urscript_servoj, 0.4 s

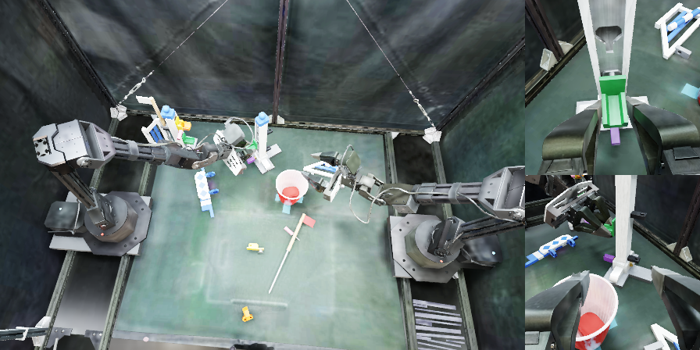R joints -25 -9 61 2 -44 -1, 184 -101 179, 44 87 -21, 89 -45 1, 60. L joints 30 7 43 -12 -21 9, 266 74 108, 51 -71 -49, -81 -58 0, 22. Camera -229 14 984, 42 2 -91, 8 -100 1
servoj([-0.4415, -0.1583, 1.0732, 0.0306, -0.7652, -0.0103]) # right
rq_move(2) # right
servoj([0.5288, 0.1302, 0.7461, -0.2026, -0.3665, 0.1644]) # left
rq_move(164) # left

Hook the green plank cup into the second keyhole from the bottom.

rq_move(0) # right
servoj([0.5329, 0.1499, 0.7240, -0.1982, -0.3625, 0.1641]) # left
rq_move(255) # left
